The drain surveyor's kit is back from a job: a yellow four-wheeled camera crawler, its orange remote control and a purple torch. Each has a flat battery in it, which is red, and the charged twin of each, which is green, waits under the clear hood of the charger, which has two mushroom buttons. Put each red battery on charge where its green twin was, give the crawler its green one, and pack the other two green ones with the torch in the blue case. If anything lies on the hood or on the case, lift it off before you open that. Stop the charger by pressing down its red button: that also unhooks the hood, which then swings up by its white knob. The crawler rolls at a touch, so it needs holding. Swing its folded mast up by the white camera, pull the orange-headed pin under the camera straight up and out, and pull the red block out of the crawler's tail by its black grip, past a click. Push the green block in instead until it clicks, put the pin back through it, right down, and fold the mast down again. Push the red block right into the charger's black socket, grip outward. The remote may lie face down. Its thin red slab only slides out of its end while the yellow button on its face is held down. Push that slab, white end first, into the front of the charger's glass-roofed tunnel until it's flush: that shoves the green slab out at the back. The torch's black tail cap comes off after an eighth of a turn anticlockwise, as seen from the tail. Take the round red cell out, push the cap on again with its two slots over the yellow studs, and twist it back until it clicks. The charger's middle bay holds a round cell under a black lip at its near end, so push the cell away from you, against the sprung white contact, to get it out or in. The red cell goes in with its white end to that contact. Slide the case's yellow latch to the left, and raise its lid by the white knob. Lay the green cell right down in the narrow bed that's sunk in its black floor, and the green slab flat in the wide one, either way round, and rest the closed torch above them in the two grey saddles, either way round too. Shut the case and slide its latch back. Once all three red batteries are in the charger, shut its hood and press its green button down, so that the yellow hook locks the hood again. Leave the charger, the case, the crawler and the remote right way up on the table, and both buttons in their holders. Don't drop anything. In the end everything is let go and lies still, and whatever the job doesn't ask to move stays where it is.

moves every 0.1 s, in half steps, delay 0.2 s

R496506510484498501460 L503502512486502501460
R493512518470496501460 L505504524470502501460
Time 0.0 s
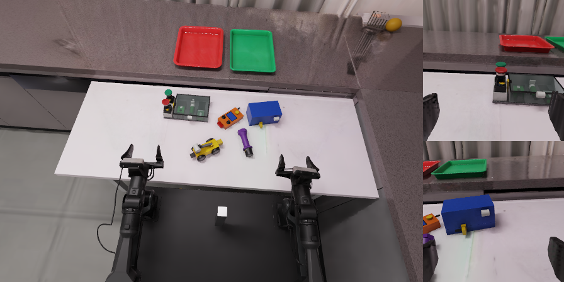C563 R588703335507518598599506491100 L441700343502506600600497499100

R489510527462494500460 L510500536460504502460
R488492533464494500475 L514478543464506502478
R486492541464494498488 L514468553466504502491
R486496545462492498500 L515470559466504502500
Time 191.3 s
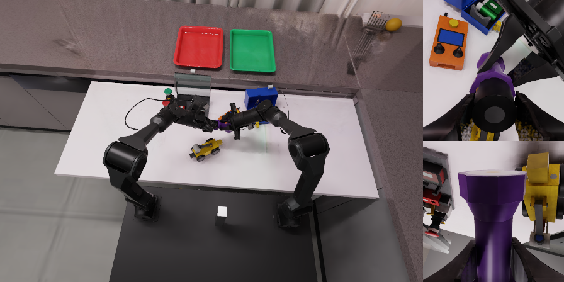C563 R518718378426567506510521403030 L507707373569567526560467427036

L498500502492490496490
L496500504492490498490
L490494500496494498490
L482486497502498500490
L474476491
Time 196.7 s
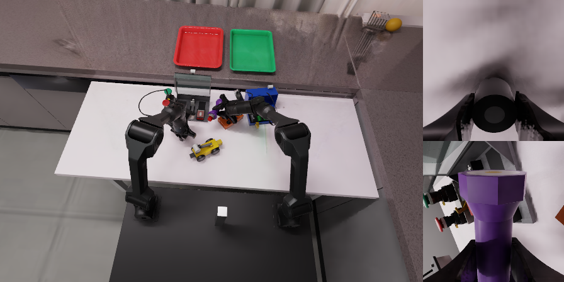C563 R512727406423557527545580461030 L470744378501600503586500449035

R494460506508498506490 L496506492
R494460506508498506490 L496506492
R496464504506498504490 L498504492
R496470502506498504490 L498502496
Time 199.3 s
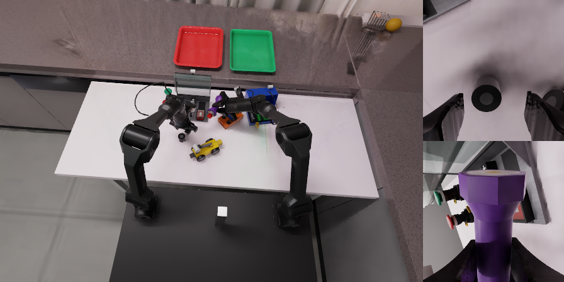C563 R512722407421554529544583465030 L475730381509599508587496451055

L610394537520482449500
L610390541522482449500
L580414534518486461500
L549440524513490475500
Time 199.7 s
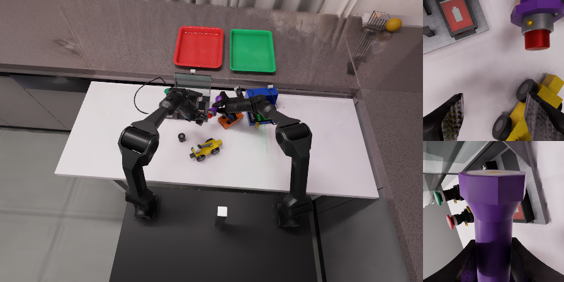C563 R512722407421554529544583465030 L488719384526595515588483456055

L525460515509494486500
L519466513509496488500
L517466513510496490500
L517466513510496490500
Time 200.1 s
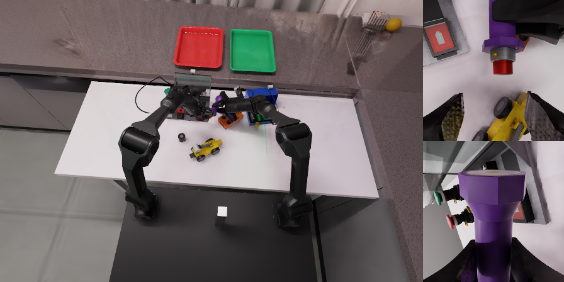C563 R512722407421554529544583465030 L496713387536591521588474460055

L515472511508498490500
L510480508506498494500
L506490504
L502496504
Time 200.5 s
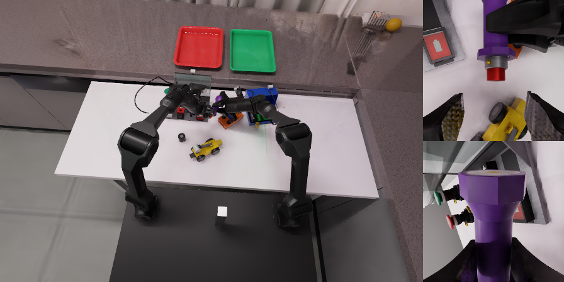C563 R512722407421554529544583465030 L498710388539589524587472460055

hold
hold
hold
hold
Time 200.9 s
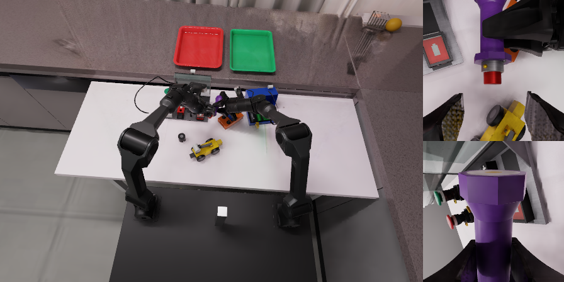C563 R512722407421554529544583465030 L498709389540588525587472460055

L506520504500498500484
L512534507500498500484
L514542507498498500492
L512550503
L510548500494498502500
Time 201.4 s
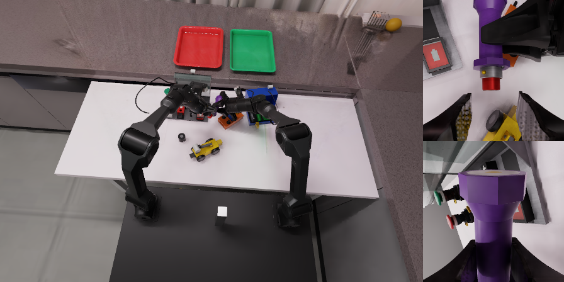C563 R512722407421554529544583465030 L500709390541587528587472460041

L508542500
L506538500
L504530498
L504530496
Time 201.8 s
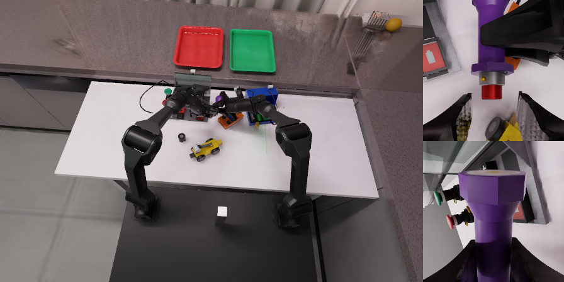C563 R512722407421554529544583465030 L502714391540587527588472460041

L504530496
L506532498
L504530498
L502526496
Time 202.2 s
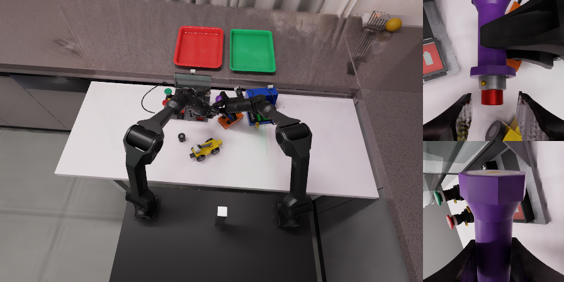C563 R512722407421554529544583465030 L503717392540587528588472461041

L500520494
L498516494
L498516494
L498516492
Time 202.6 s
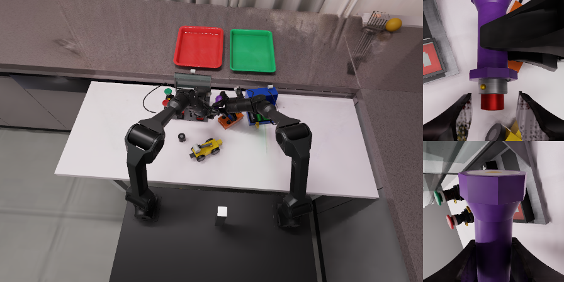C563 R512722407421554529544583465030 L503718392540587527588472461041

L498516492
L498514494
L500510496
L500504498
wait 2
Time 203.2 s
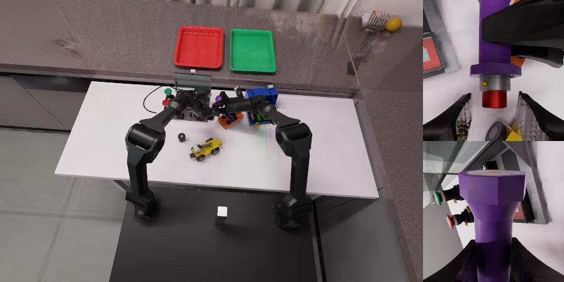C563 R512722407421554529544583465030 L503720391539588526588472462041

hold
L500500500500500500460
L500500500500500500460
L500500500500500500476
L500500500500500500479
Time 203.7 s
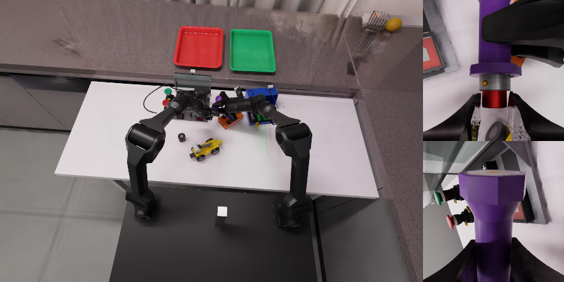C563 R512722407421554529544583465030 L503720391539588526588472462023

L500500500500500500479
L500500500500500500479
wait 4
L494498490
L489496478
L482496467
L480494459
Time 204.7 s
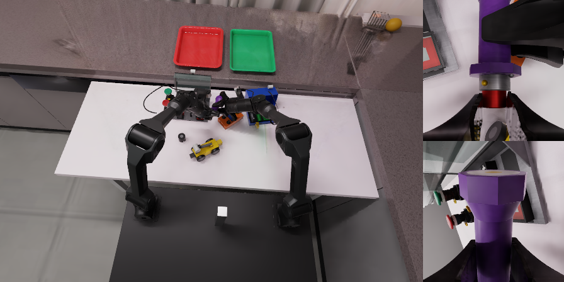C563 R511722407421554529544583465030 L503720391540588526588472462021

R504498504 L478492453
R504498504 L476492451
R504496504 L476492449
R502496504 L476492451
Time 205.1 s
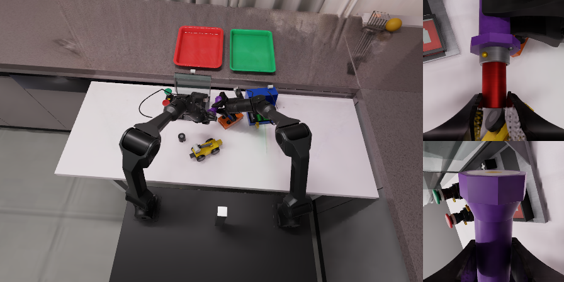C563 R511723407421554529544583465030 L500720384539588526588472462021

R502496502 L484494467
L493496484
L500494500
L500492504
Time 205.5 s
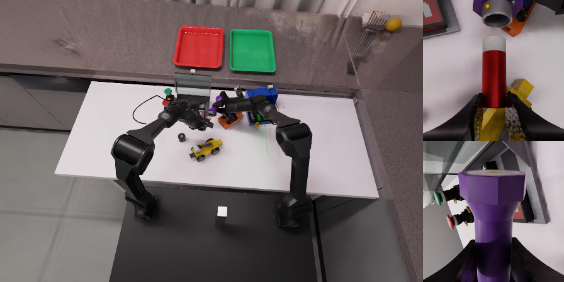C563 R512722407421554529544583464030 L496719377539589525588472462021

L470494501502492508490
L438496499503482516490
L442498501503482516490
L433504513501478520490
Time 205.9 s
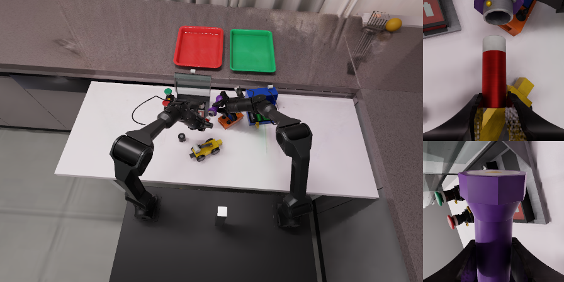C563 R512722407421554529543583465030 L495719376537589526589473463021

L427510523501474524490
L434520547499474526490
L449526566499476524490
L465526568499482520490
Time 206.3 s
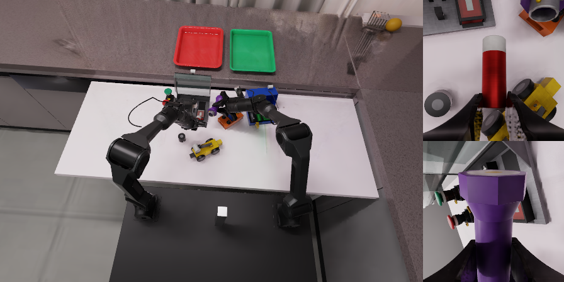C563 R512722407421554529543583465030 L486719377527591530594481472021

L475528573501486516490
L482530579501488516490
L483526575501490514490
L483524575501490514490
